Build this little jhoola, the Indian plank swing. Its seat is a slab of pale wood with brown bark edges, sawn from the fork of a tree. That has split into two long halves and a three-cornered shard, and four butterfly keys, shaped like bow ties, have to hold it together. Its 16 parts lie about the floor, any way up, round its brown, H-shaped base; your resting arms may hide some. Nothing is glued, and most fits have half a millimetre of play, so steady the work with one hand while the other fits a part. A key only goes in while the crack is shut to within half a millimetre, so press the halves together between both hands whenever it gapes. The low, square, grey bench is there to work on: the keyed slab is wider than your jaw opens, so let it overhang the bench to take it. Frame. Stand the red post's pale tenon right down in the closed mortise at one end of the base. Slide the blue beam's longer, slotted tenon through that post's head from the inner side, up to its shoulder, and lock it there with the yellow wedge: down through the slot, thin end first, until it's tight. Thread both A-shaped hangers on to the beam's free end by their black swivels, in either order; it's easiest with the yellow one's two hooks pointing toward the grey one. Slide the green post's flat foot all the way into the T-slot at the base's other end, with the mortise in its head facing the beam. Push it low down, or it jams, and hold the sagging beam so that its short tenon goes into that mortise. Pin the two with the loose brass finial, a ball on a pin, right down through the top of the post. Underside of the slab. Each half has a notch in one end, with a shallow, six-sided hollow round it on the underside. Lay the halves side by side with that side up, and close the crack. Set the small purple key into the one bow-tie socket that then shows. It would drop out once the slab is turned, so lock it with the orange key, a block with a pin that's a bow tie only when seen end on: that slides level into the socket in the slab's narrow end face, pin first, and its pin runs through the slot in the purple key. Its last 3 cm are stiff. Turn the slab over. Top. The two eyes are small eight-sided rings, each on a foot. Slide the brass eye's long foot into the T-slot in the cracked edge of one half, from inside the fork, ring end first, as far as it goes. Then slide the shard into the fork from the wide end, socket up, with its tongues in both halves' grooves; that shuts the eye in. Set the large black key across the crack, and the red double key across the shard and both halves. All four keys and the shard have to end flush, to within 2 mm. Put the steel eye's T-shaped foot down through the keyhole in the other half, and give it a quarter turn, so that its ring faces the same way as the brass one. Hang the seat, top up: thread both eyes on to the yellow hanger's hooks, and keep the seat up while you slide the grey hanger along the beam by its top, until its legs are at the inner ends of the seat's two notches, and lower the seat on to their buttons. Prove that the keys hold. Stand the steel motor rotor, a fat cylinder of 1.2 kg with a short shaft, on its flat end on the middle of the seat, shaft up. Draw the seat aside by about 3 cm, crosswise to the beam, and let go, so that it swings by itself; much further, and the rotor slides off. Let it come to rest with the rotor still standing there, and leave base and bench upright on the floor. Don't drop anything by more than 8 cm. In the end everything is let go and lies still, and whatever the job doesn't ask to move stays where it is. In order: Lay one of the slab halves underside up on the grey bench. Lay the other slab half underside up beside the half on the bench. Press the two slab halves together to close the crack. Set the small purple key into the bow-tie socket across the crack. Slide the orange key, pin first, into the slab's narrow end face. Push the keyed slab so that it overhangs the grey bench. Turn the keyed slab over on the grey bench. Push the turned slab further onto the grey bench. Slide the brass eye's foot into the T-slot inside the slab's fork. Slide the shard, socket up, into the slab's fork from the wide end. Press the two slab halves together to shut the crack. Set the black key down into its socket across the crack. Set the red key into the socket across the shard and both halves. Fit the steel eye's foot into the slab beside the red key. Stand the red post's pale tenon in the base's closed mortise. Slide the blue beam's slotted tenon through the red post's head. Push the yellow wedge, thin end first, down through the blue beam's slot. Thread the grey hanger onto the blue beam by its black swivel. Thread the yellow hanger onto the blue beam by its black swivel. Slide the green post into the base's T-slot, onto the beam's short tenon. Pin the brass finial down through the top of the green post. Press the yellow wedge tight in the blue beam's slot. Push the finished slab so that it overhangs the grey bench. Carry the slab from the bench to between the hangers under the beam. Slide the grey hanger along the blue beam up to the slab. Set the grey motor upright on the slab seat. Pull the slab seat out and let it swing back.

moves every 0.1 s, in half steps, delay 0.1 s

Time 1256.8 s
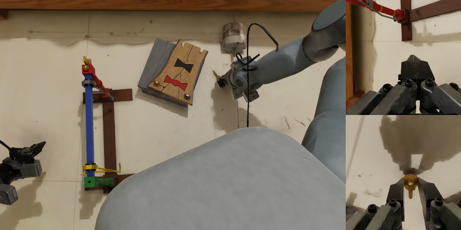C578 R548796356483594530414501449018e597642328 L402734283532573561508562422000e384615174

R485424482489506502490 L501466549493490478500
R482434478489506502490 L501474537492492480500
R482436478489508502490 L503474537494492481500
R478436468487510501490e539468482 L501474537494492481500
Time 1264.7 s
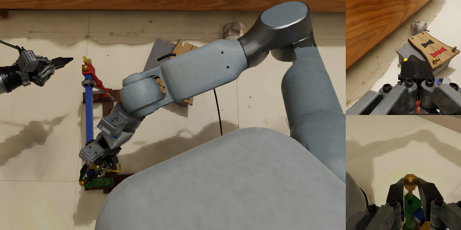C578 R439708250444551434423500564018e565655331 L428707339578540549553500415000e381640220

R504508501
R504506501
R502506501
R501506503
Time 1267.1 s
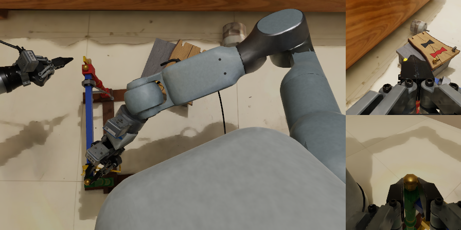C578 R440718251444550434424500564018e565659329 L428707339578540549553500415000e381640220

R502508501
R502506501
R502506501
R502506501
R502504501
R502504501
R502504501
R502504501
R502504501
R502504501500500500514 L512510509
R500502500500500500510 L523520517
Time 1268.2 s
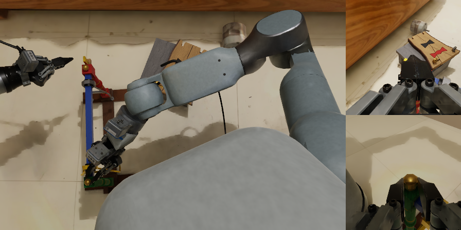C578 R440719251444549433423500564018e566659328 L428707339577540549553500415000e381641221

R508490507500500500508 L529522519
R512472515 L524520515
R512470519 L515516512
R506478513 L509510505
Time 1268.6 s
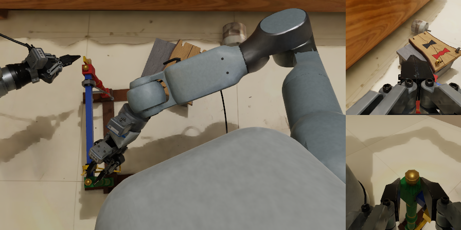C578 R442718252444550434423500564027e567658329 L433711342577540549553500415000e382643224

R505480510 L507506503
R505480508 L505506504
R504480512 L507508503
R505480510 L507508503
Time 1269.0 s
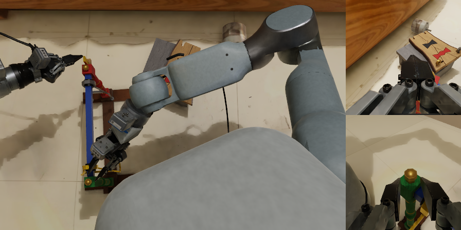C578 R444716254444550434423500564027e570657330 L434712343577540549553500415000e382644225

R505480510 L507508503
R505480510 L507508505
R504484508 L506506502
R500488504 L504504501
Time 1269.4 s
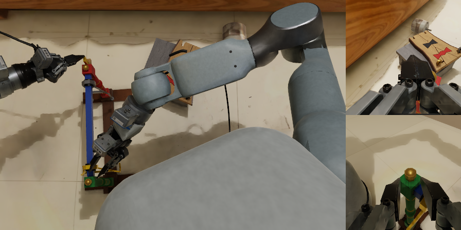C578 R445714256444550434423500564027e571655330 L435713344577540549553500415000e383644226

R498490499
R498490499
R497490501
R497494501
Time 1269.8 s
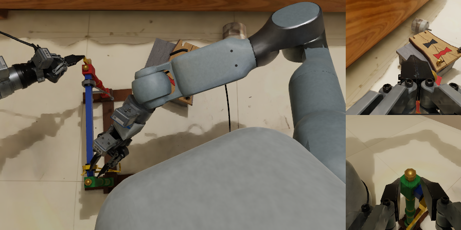C578 R445713256444550433423500564027e572655330 L435714344577540549553500415000e383644226

hold
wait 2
L500506500
L500512500
L501510498
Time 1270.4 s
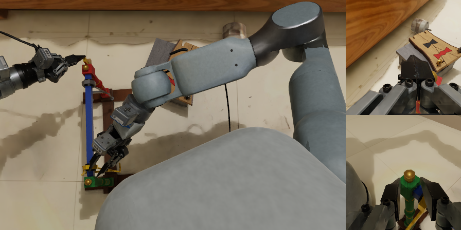C578 R445713256444549433423500564027e572655330 L435714344578540549553500415000e383645226

L499508497
L499508497
L498512495
L498514495
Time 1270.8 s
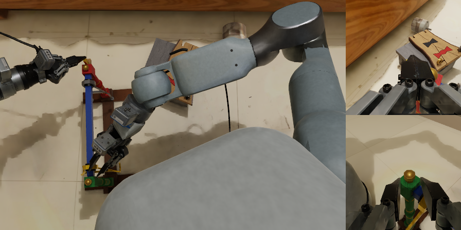C578 R445713256444549433423500564027e572655330 L435715344578540549553500415000e383645226

L498518493
L497520490
L497524490
L496528488
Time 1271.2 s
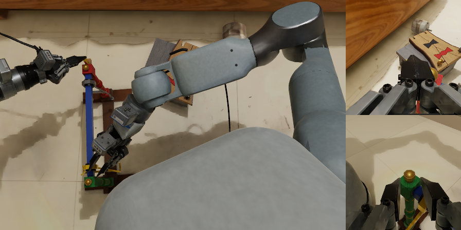C578 R445713256444549433423500564027e572655330 L435716344578539549553501415000e383646226

L496526488
L500500500500500500500
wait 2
L499504497
L499504497
R512512526508488501500 L493486495500500500514
R524526551518478503500 L488468491500500500514
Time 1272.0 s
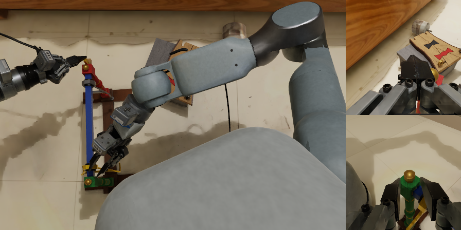C578 R446712256445549432422499563027e572654331 L435716344578538549553501415001e383646226

R514528554518486503500 L488466493500500500513
R516528549516484502506 L485464494503500499532
R525532552520478503506 L481466489503500499529
R515528551516484502500 L479474492502500501521
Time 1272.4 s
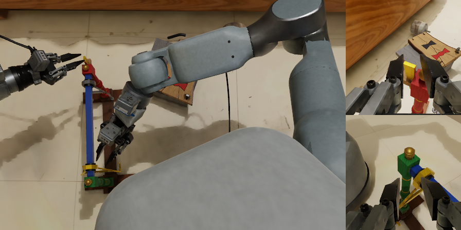C578 R450717266453556432414490550030e570649333 L433711341578539549553501415029e382644223

R518526549516484502500 L479472492502500501534
R524532556520478503500 L478468490501500498529
R518526549516484502500e493494502 L478472492501498498521
R516528549516484502506e493498502 L489482500503500499506
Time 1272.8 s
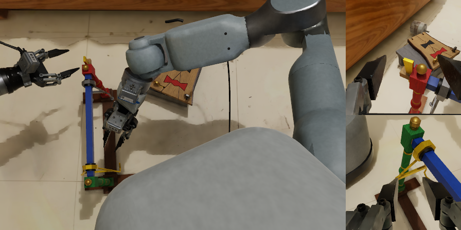C578 R454722276461564433409483536032e568645335 L428707338578539549553501415067e381641220

R521530553518478503506 L501490503
R517526547516484502505 L502490505
R516526549516484502505 L500490504
R525532554520478503500 L500490504
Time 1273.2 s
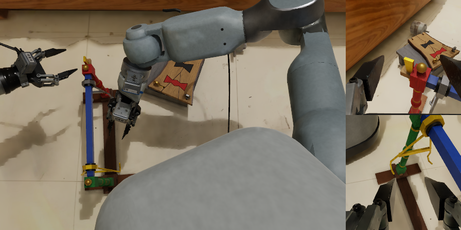C578 R458727285468570436405477522038e566643335 L428707338578539549553501415069e381641220

R518526549516484502500 L500490504
R519524547516484502500 L499494502
R525532554520478503500
R519526546515484501500
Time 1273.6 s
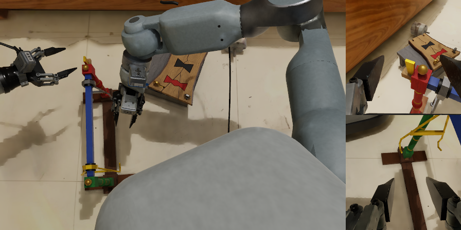C578 R462732295475577441404473505041e565641336 L427706339578538549553501415069e381641220

R519526547515484501506
R524530556520476503506e496504499
R519524547516484502505e499506497
R514524542514486503505
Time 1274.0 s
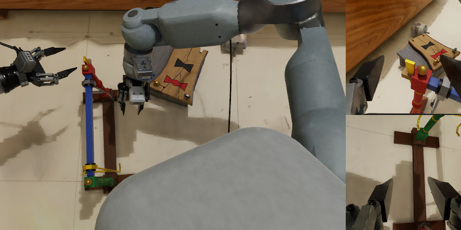C578 R467737305482584448405471488046e563640337 L428706339578538549553501415069e381641220

R525532552520478503500
R520526544516484502500
R517522545514484503500
R522528555518478503500
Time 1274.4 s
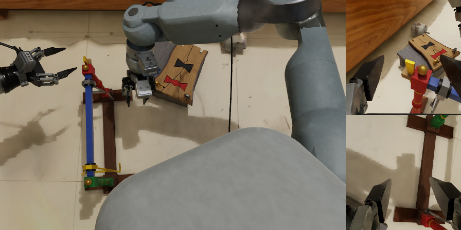C578 R471742314486589456408471472050e563640337 L427706339578538549553501415069e381641220

R519524546516484502500
R516524542516484504500
R523530553518478504500
R522524544515484501500
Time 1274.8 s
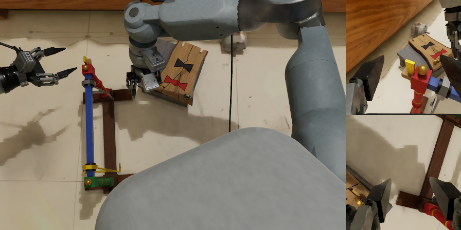C578 R474746324489593466414473456050e563639337 L427706339578538549553501415069e381641220

R523526543515484501500
R526532550518478503500
R524524545515484501500
R526522550517482500500
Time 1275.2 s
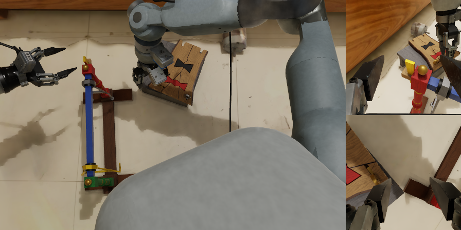C578 R478751333490596475422477442050e563635338 L427706339578538549553501415069e381641220

R527530559520476503500
R524524543516482502500
R524524543515484499500
R525528554518478503500e490478503
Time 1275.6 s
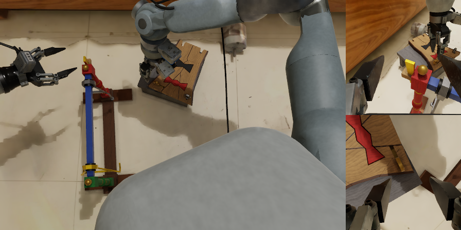C578 R482756343491599485431484429050e561629339 L427706339578538549553501415069e381641220

R523524543514484503500e483468504
R527524548516482502500
R525528558521476501500
R523524543515484501500
